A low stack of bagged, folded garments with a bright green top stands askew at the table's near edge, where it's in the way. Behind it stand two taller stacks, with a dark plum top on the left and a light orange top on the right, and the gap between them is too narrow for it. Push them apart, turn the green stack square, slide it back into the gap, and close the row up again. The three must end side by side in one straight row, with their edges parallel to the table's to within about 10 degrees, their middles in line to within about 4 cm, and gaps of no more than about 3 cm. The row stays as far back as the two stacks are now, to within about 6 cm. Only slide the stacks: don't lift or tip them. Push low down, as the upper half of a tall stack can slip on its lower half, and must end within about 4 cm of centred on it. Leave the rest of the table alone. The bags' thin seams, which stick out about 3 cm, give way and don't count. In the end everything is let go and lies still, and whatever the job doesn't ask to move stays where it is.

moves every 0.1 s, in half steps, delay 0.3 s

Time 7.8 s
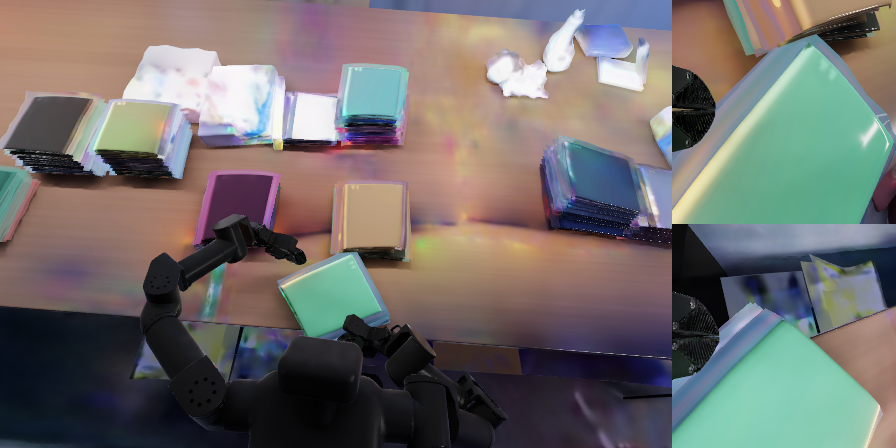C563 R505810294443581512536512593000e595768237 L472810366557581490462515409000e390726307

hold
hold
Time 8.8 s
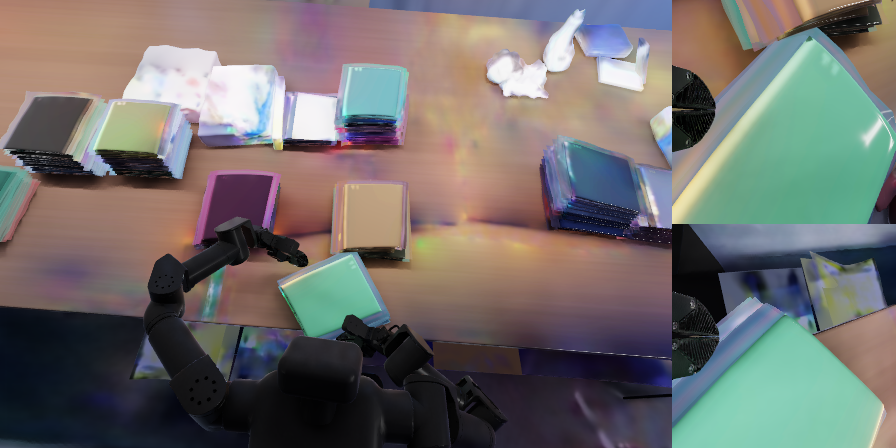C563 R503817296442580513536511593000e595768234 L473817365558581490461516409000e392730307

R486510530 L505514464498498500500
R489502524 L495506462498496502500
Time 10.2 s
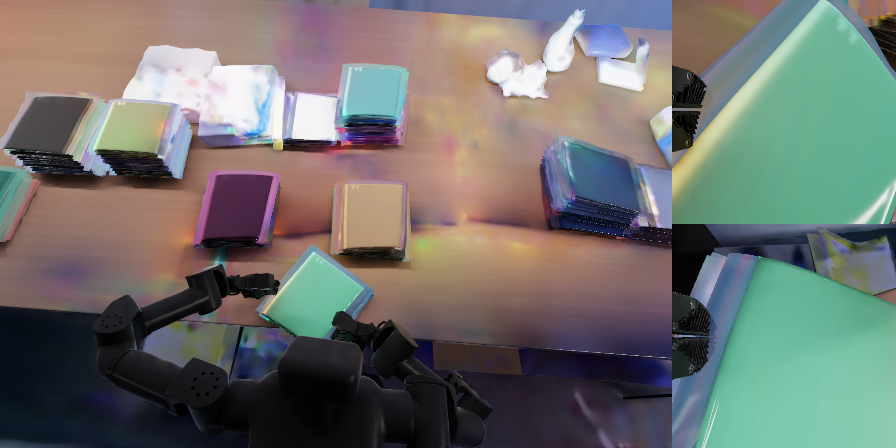C563 R499827304447583518539505592000e588773241 L447825343554581521512518402000e366724276

R479492557514502492500 L470500464496470497500
R480492561514502490500 L476500467496470497500
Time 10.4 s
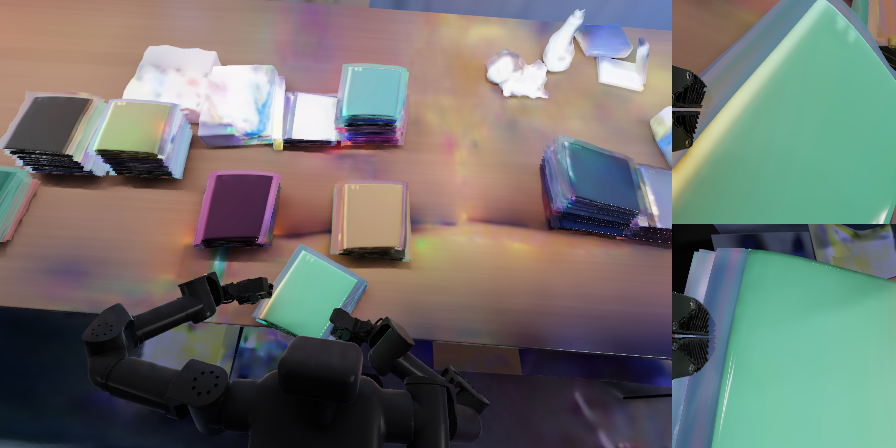C563 R498827309450584521540501592000e586774245 L442825340552581527524517404000e364722271

R480492574512502490500 L484500487497474495500
R477492579510500492500 L489500504497478495500
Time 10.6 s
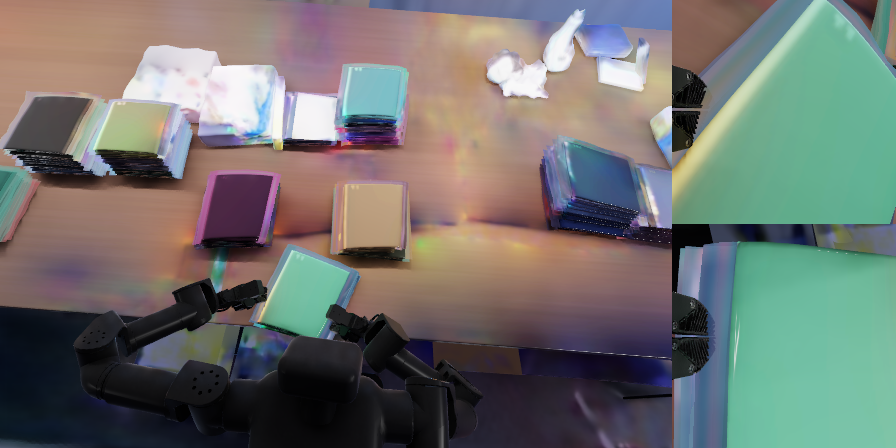C563 R497826314453585525541495591000e583775249 L437826338547581534536517408000e362720267

R483492590507500495500 L500498535498486498500
R486490595 L507496560498492498500
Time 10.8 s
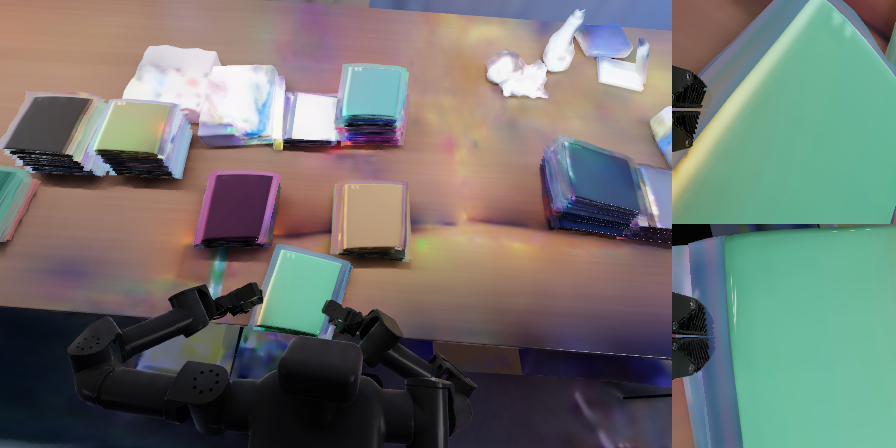C563 R496827321457586529542490590000e580776255 L434826337544581538545517412000e362719264

R489490598 L516492589
R493490599 L520488599
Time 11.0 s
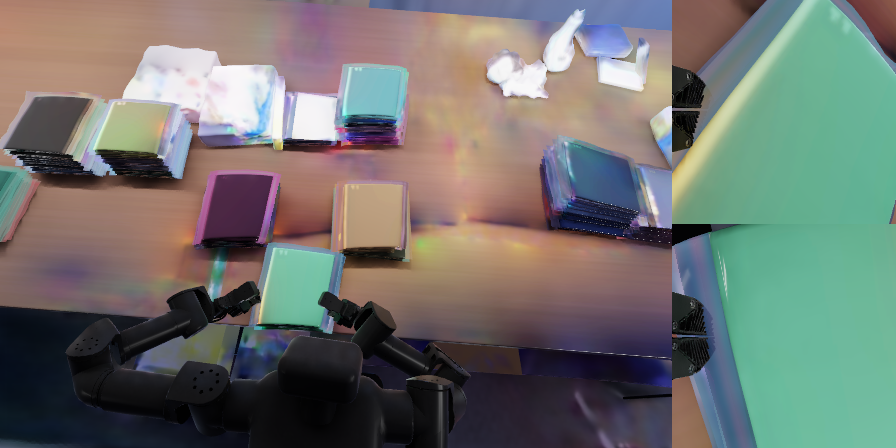C563 R496827332461586531542487590000e576775264 L432827341541582540552515416000e362720266

R496490597 L521488604
R496490597 L521488602e529534552
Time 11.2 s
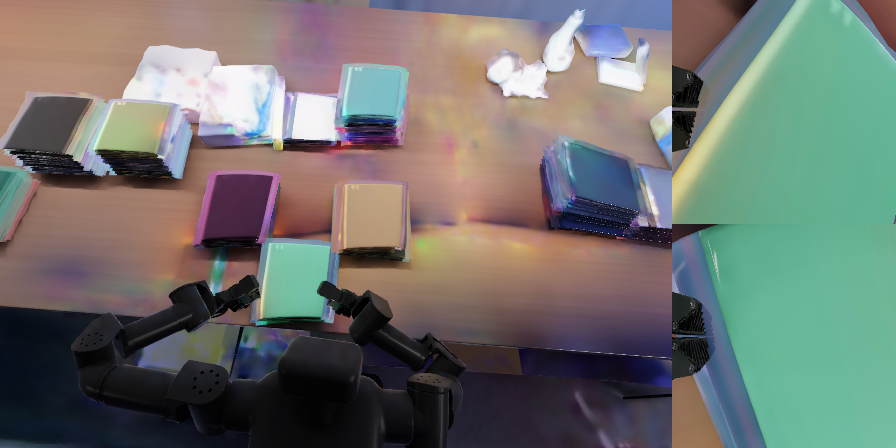C563 R496827340461586531542487590000e575774268 L432827347541582540553515416000e364722270

R495490593 L520486599e531534549
R495492589 L519490591
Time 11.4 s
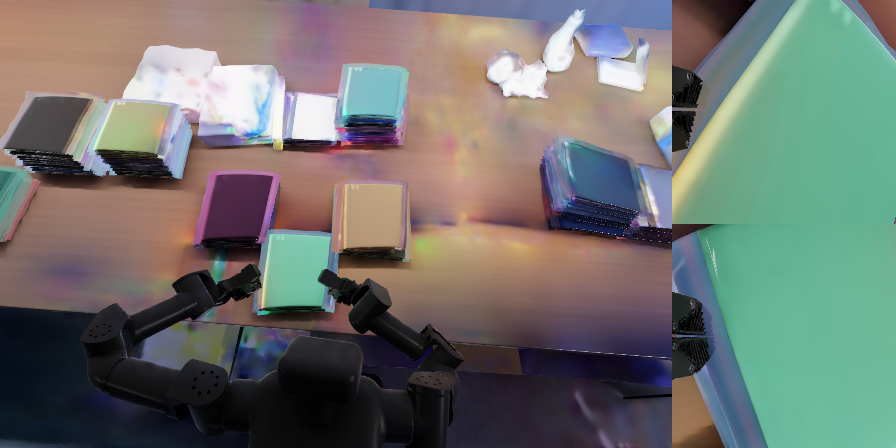C563 R496827352461586531542487590000e573771275 L433827359540582540552515416000e367725277

R493492570 L517492570
R492492553 L518488556
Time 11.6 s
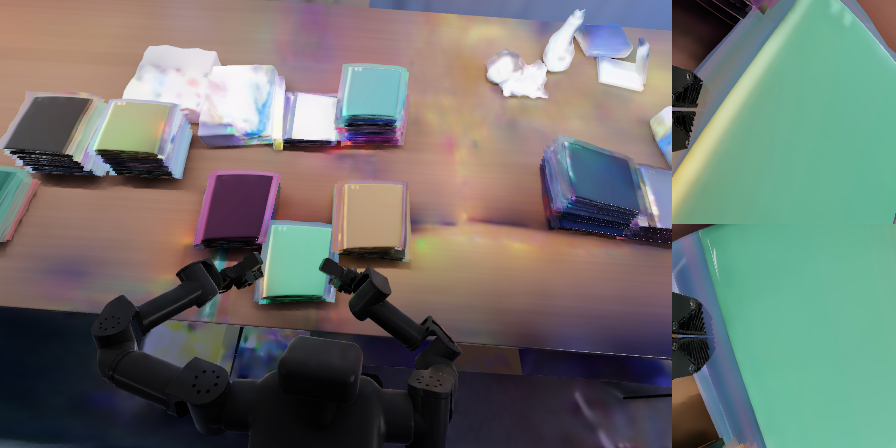C563 R497826361461586532542486590000e571769281 L433827369541582541553515416000e370728282

R489492524 L516486534
R489494506 L515486517
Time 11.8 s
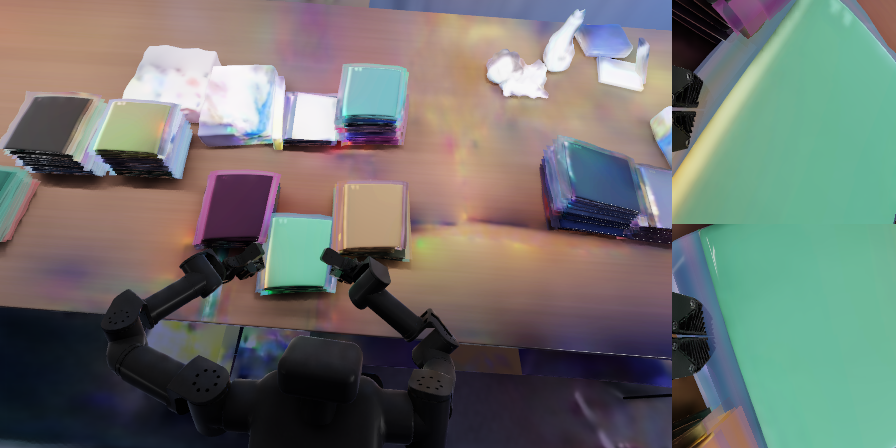C563 R498826367461586532542486590000e570767284 L434827373541582540553515416000e372729285

R486494497 L513488509
R486494497 L513488509
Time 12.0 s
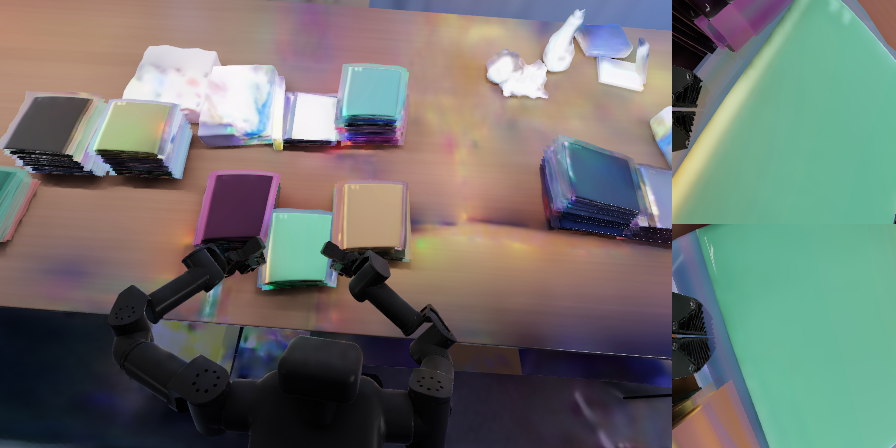C563 R498826370461586532542486589000e569766285 L434827377541582540553515416000e374730287

R486494497 L513488507
R486494497 L513488507
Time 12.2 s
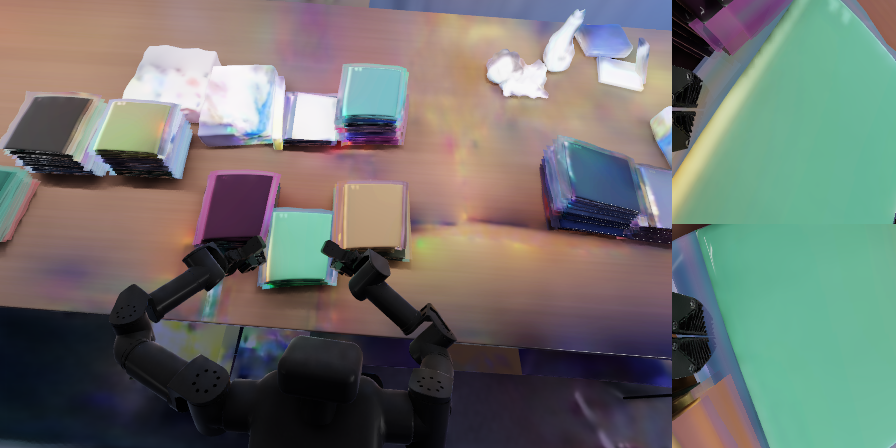C563 R498826370461586532542486589000e569766286 L434827377541582540553515416000e374730287

R488496498 L513488507
R488496498 L513488507
R508492491 L488488498
R529490485 L463488491
R564492484504500501500 L461492458499488496514
R597498484 L467502429496474497507
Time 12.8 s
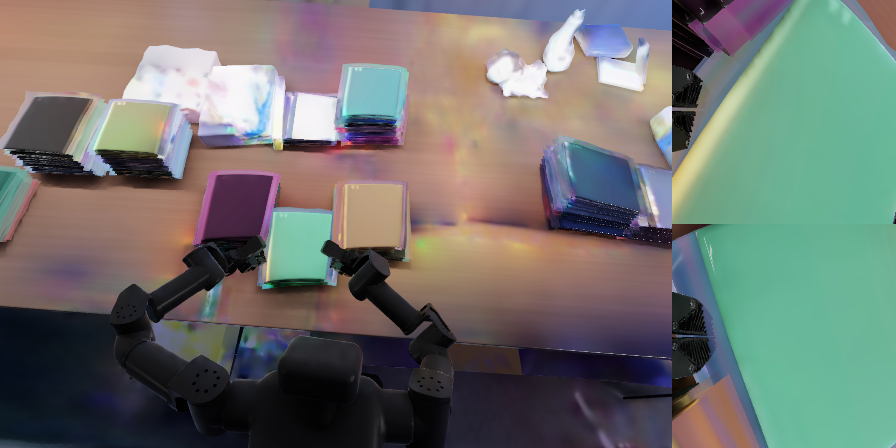C563 R498825369459586532541486590000e570766285 L433826377542581541552515416000e373729286

R609502484507502497500 L486506391493466497509
R609500492511502496500 L493504375491460494505
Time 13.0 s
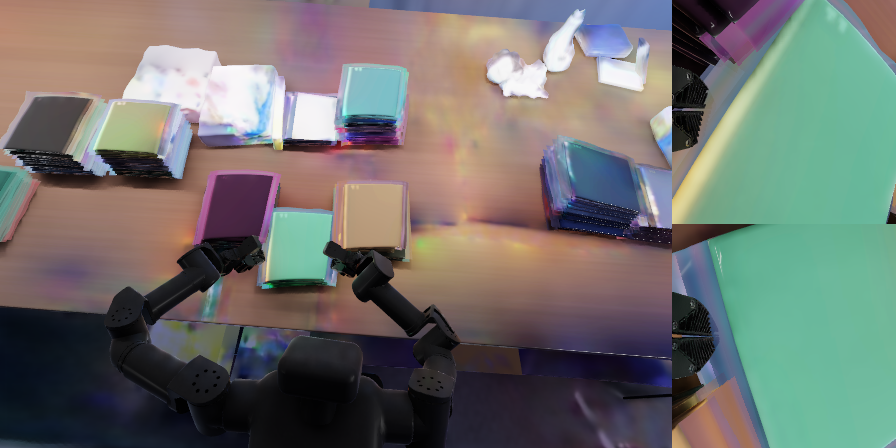C563 R502824368458585533541485590000e575766282 L429825375541580543556515418002e370728283

R611504493511504496500 L501504368491460494512
R611502493511504498500 L506506373491460494510
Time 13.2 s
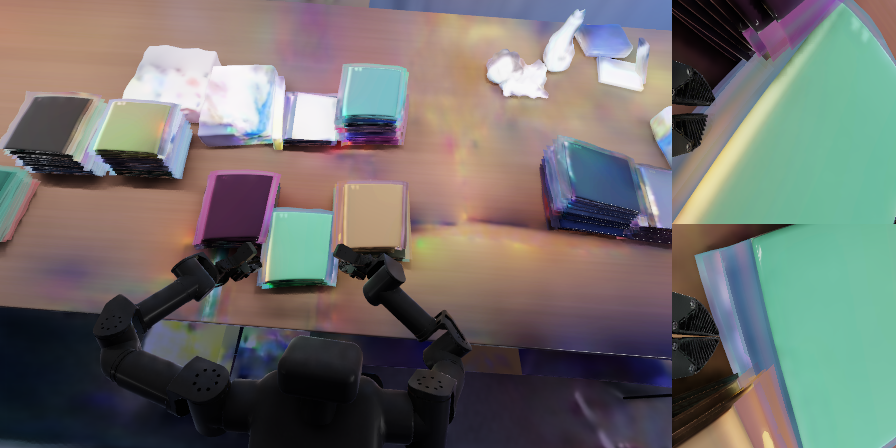C563 R515823367459584535541482590000e584765276 L427825362535581548569512429008e366725274

R614502491511502498500 L536508399493458493521
R613502493511502496500 L559510426493458493517
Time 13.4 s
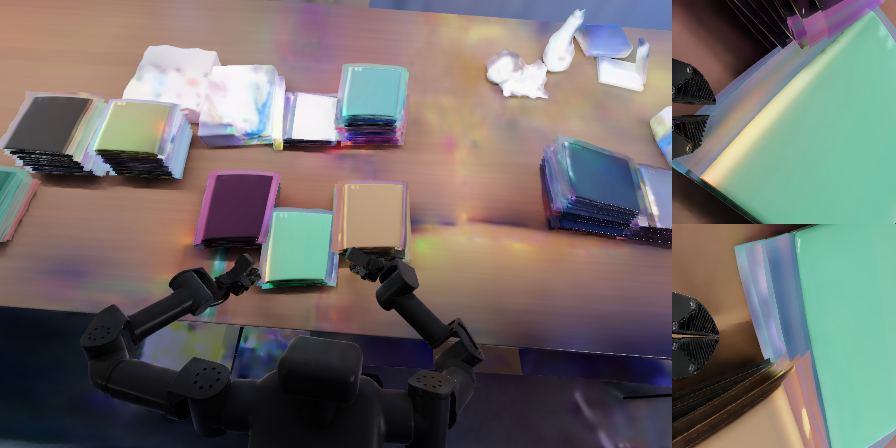C563 R522823366460583538541479589000e589764272 L427825353530581551577510437012e364723269

R613504493509504496500 L598510454494456491533
R612504491509504498500 L619510474495454493526
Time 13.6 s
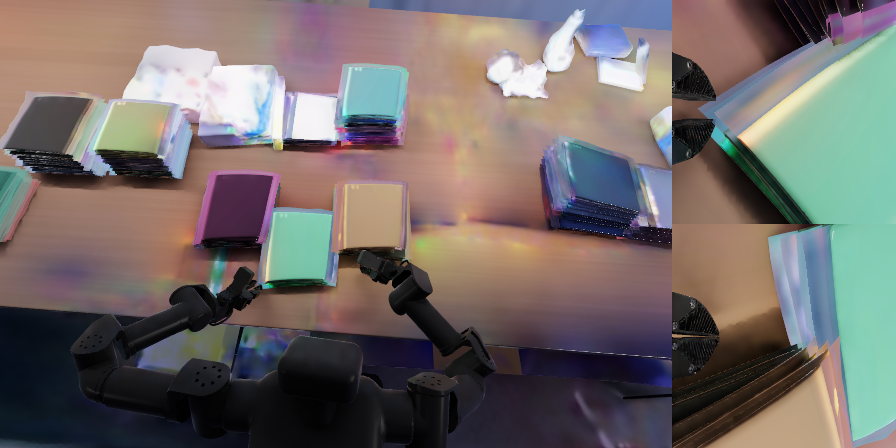C563 R533823366459581542541475588000e595762266 L428825343523581554587508451021e363722266

R616504492511504496500 L634510481498456491538e571628556
R618506492511504496500 L629512484498456491527e590638542
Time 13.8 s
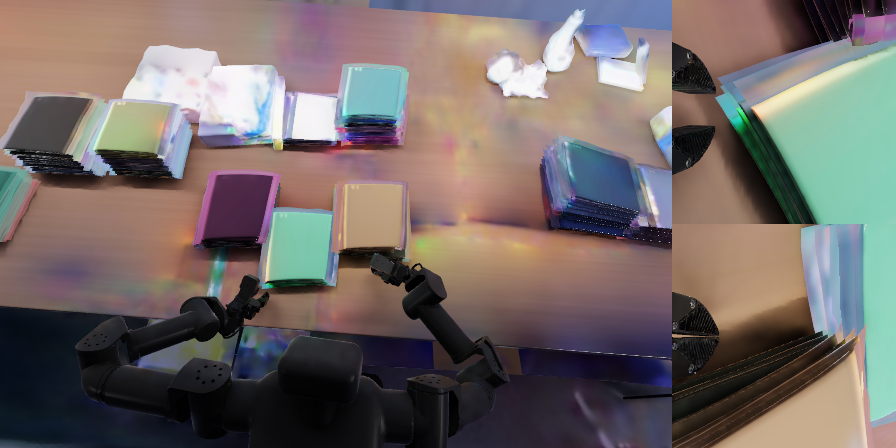C563 R545822365460579546541471586000e602759259 L440826338513581557596505471043e366730272

R616506498509504496500 L600514501496464491526
R617506504509504494500 L574512520497476495515
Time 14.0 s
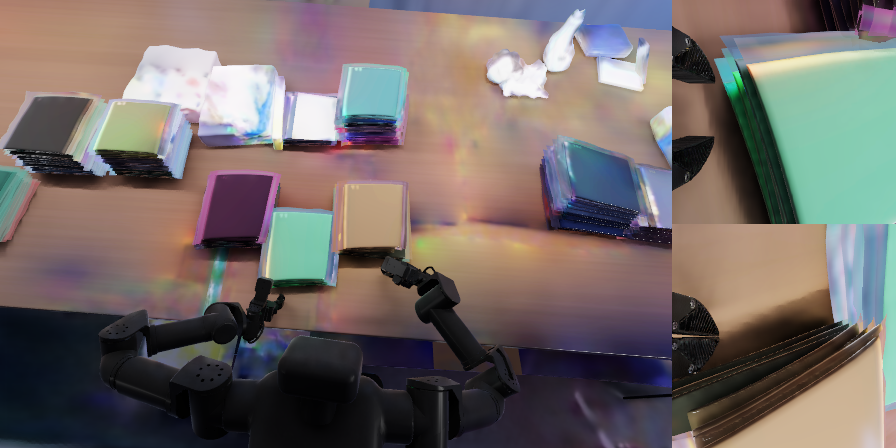C563 R553822365460578549541468585000e605756255 L450826338507581558598504483057e372739276

R603506526512502492500 L532506545500488500509
R592508542514502492500 L514504554
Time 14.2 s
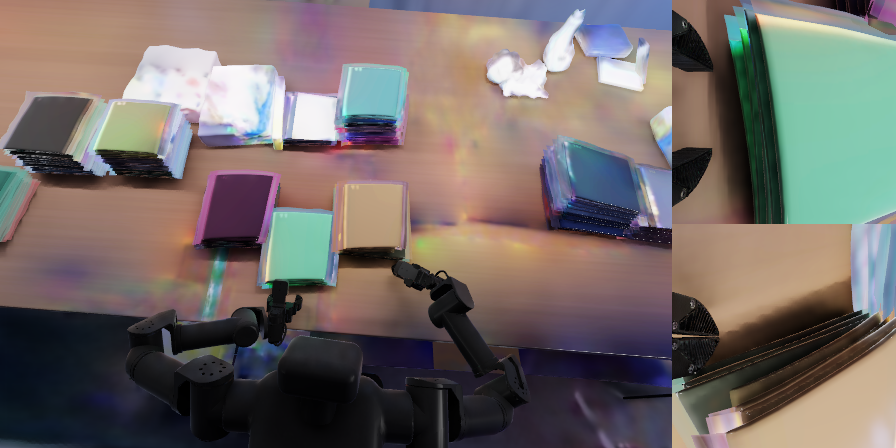C563 R563822365461576552542464584000e608753251 L461827337502582558600500497075e380750280

R568506568514502492500 L498498575
R551506587512502490500 L501494582
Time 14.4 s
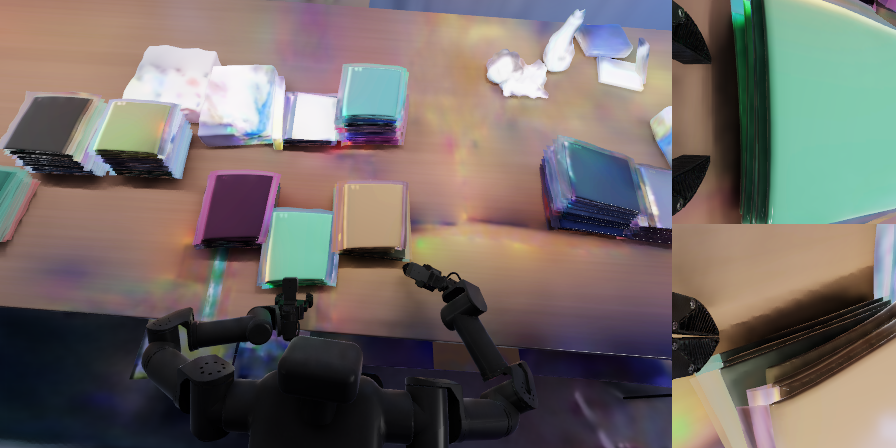C563 R573822367463574555541460582000e609752250 L466829340499582557600500502083e385755283

R522504598512500492500 L500492586
R511504602512500492500 L499490589
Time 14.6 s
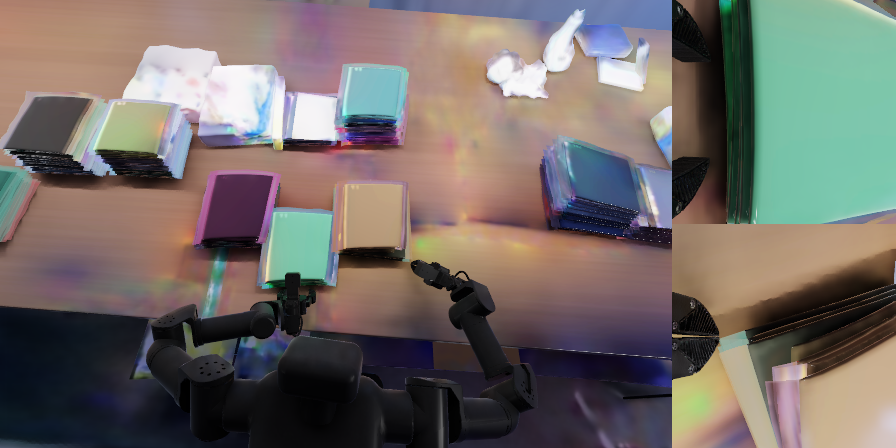C563 R580823373465572559540454580000e608753253 L466829346499582557600500502084e388755285

R504504605510498490500 L499490589e526502525
R504504605510500490500 L499492589e528502526
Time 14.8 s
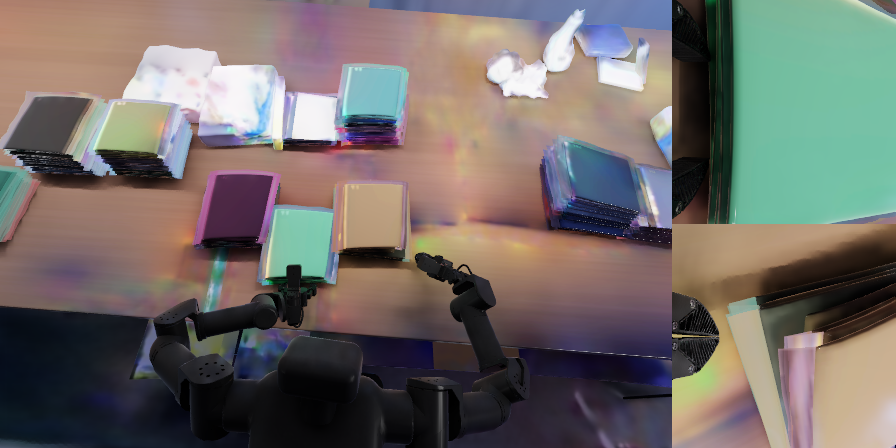C563 R583824383467571562538450578000e604756260 L466830353499583556600500502084e390754288

R504500596510500492500 L500494586
R506502585507500493500 L498494583
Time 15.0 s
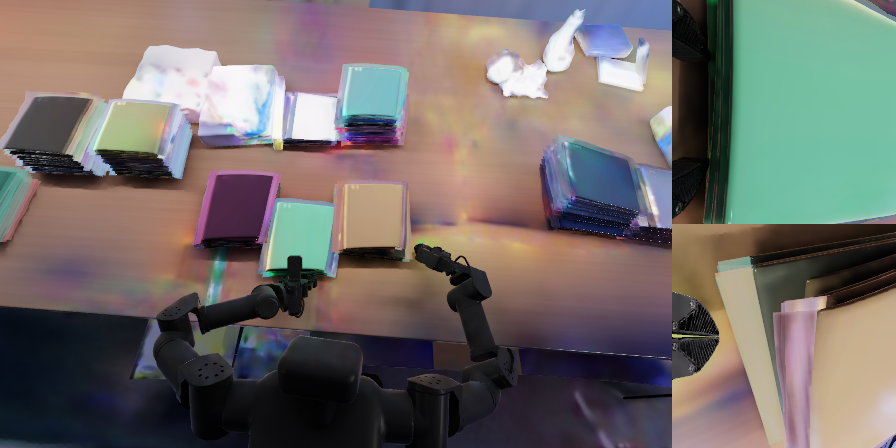C563 R582825396469569565535445576000e597757271 L467829364499582557600500501084e393755292

R510502565505500495500 L497490579
R509500547503502494500 L497488571
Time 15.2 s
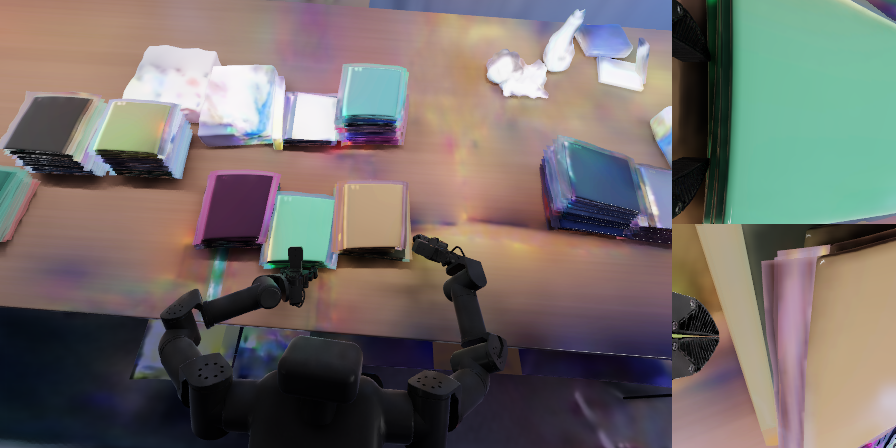C563 R582825405470568567533441574000e591756281 L467830371499582557600500501084e396754295

R512500523 L496490542
R507500507 L496490520
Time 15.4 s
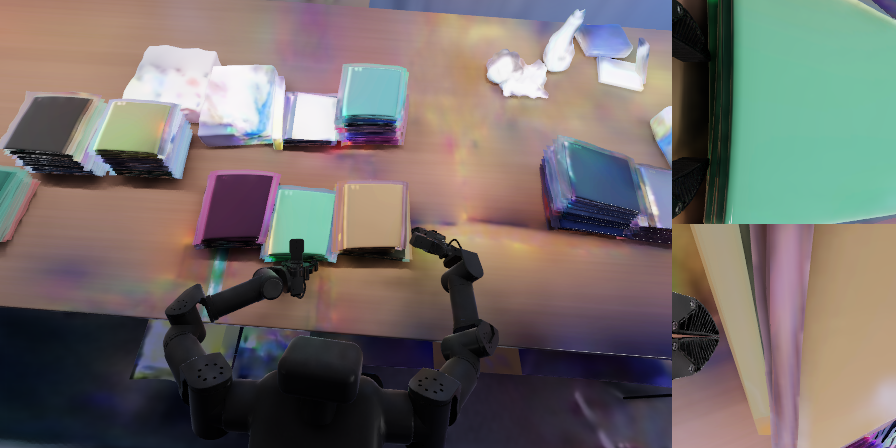C563 R582825410470567568532440573000e587754287 L467830376499582557600500502084e398754297

R508504500 L499494506
R506504499 L499494506
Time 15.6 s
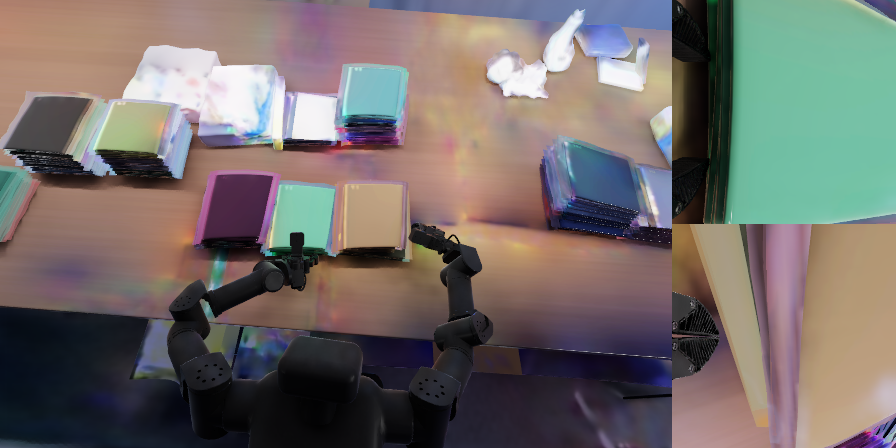C563 R582825413471567569532439572000e584752291 L467829381499582557600500502084e400753299

R506502499 L499494506
R504502499 L499496506
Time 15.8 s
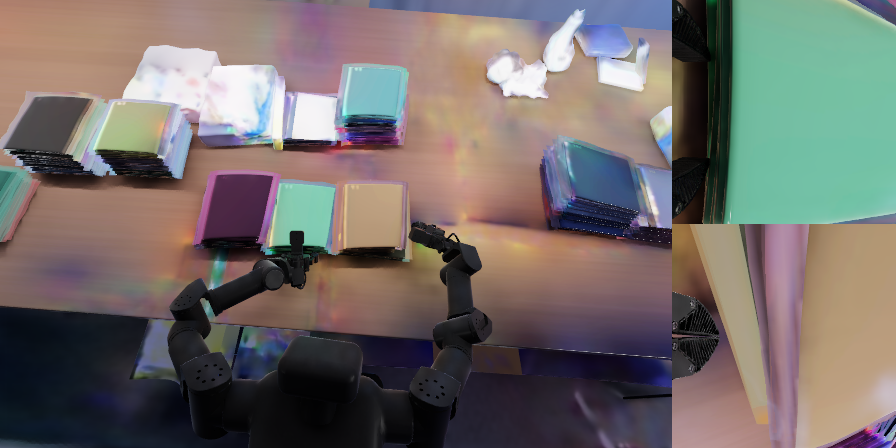C563 R582825413471567569532439572000e584751292 L467829381499582557600500502084e400753299

R504502499 L499498504
R507504497
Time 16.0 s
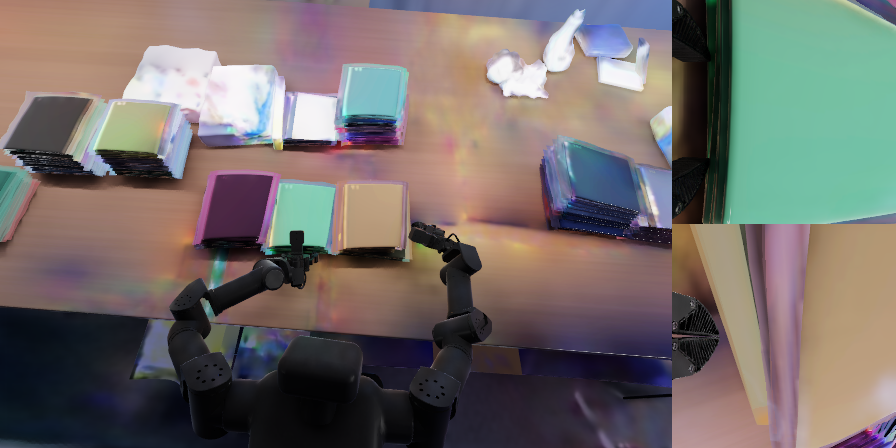C563 R582825413472567569532439572000e584751292 L467829381499582557600500502084e400753299

R507504497
hold
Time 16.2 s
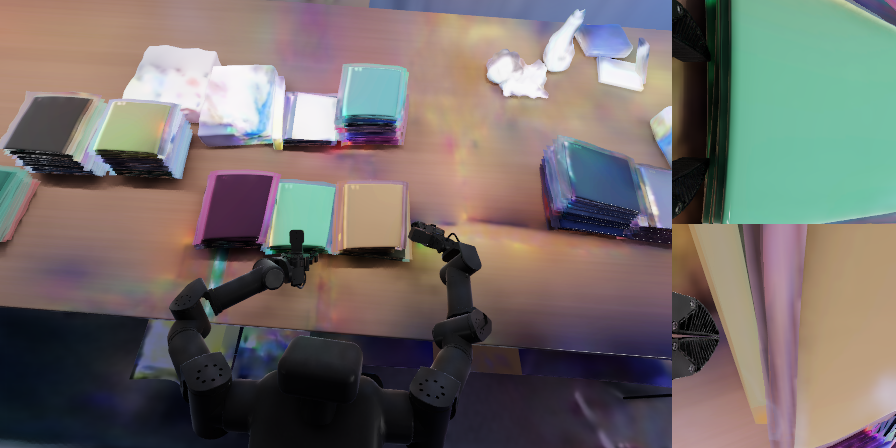C563 R582825413472567569532439572000e584751292 L467829381499582557600500502084e400753299

hold
hold
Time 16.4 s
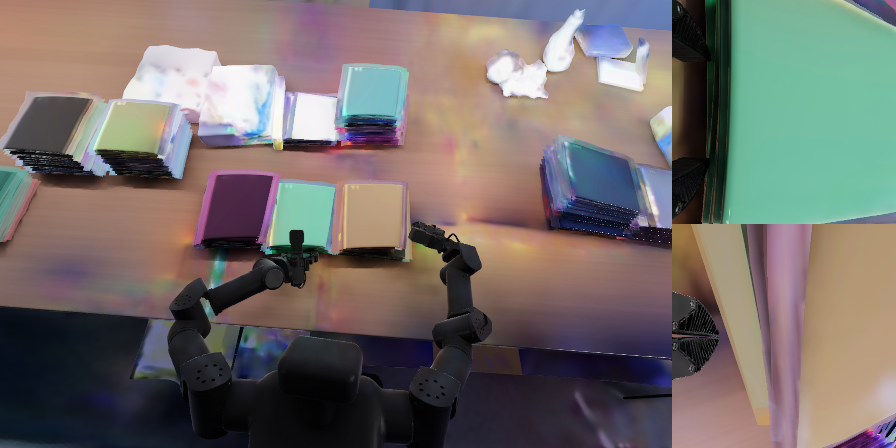C563 R583826413472567569532439572000e584751292 L467829381499582557600500502084e400753299

R478504506 L493490472
R455508512 L484480444
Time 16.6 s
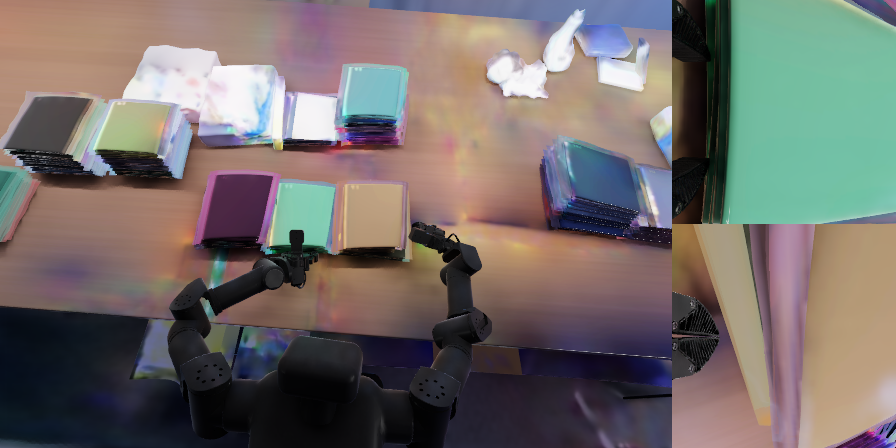C563 R583826413472567569532439572000e583751292 L466828381498582558600500502084e399752299

R437510510 L459464425498500500506
R438508504 L442448422496500499506
R443506499 L426432429498500498511
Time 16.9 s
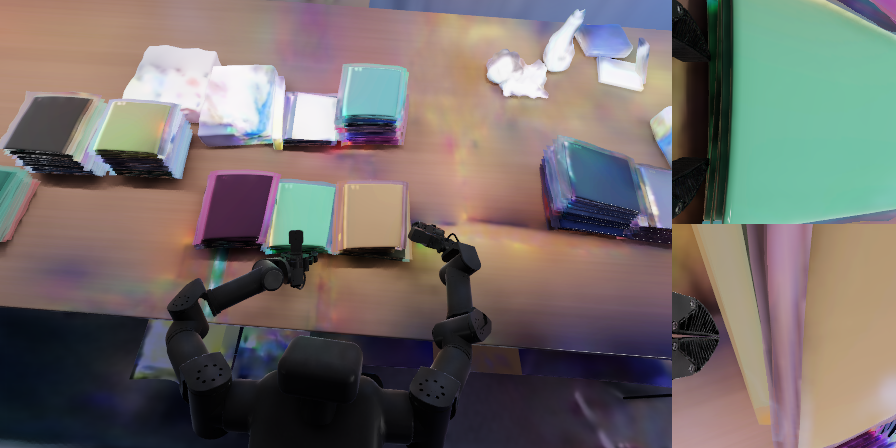C563 R580826414473567569532439572000e583752292 L465825378498581559600501502084e396752297

R443502499 L424428427498500498509
R435500500 L424430428498500500512
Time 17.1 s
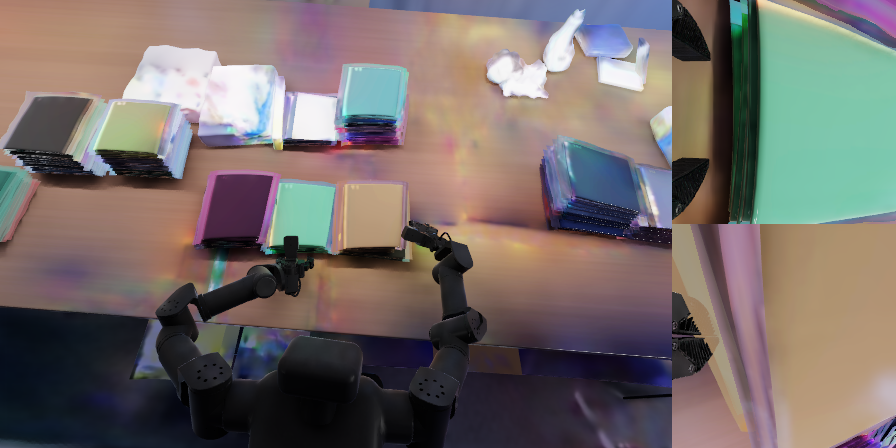C563 R574827415473567569532439572000e582754291 L459820370498582558600501503088e388748292

R431498499 L430432432498502500509e430438432
R433498499 L445448447500502500508e450448442
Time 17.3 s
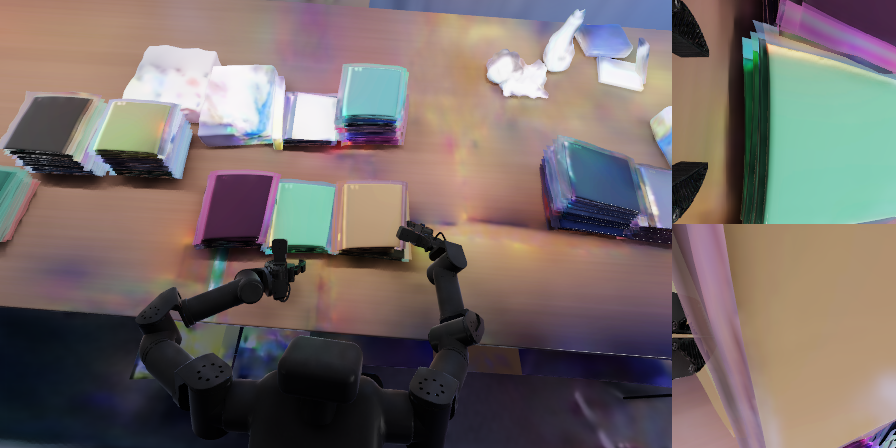C563 R571827415474567569532439572000e581756290 L451812363499582558600500503094e379742286

R435498500 L461464458500500502505
R455498500 L483488472
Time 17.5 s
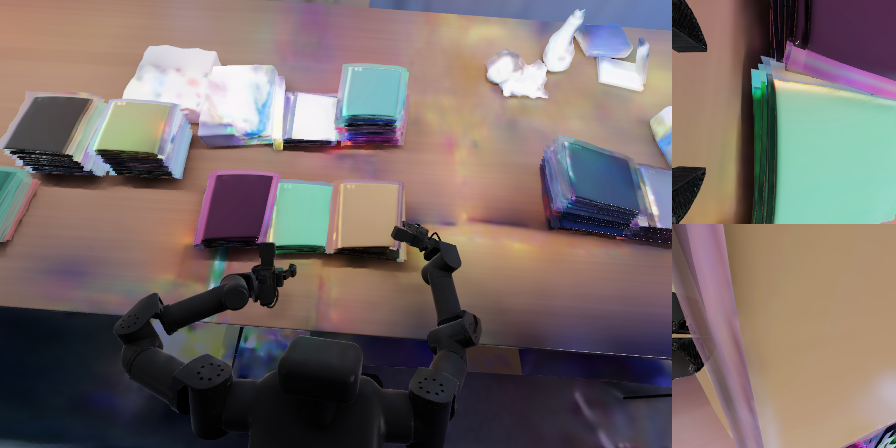C563 R566827415474567569532439572000e580757289 L443804357499582558600499503100e372736280

R470498498 L494500487
R482498499 L500506492
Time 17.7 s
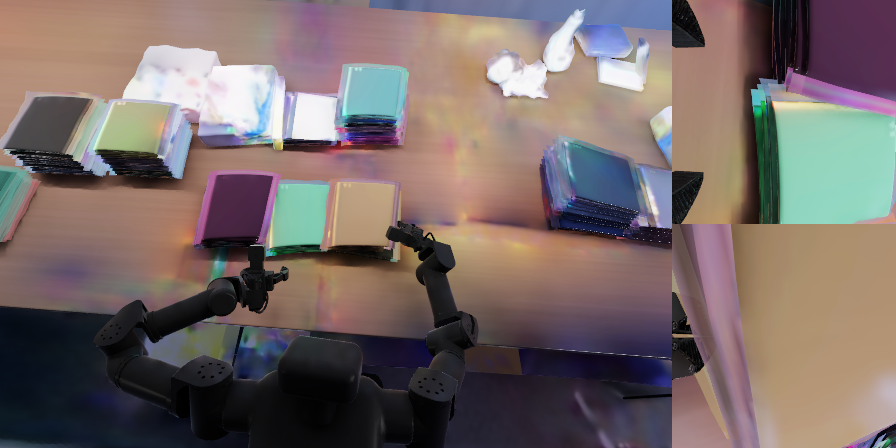C563 R561827415474567569532439572000e579759288 L439799353498581558600500503105e368731275

R484500499 L500506492
R484500499 L500506492
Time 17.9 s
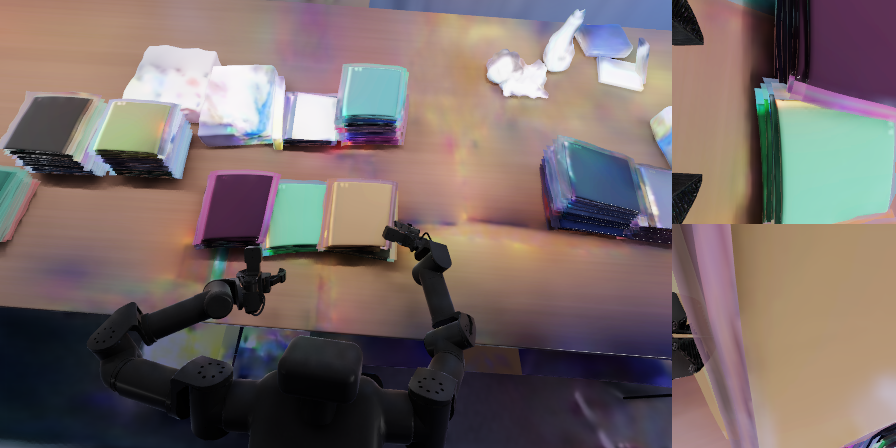C563 R560827415474567569532439572000e579759288 L439799353498581558600500503105e367730275

R484500499 L499506494
R486500499 L499504496
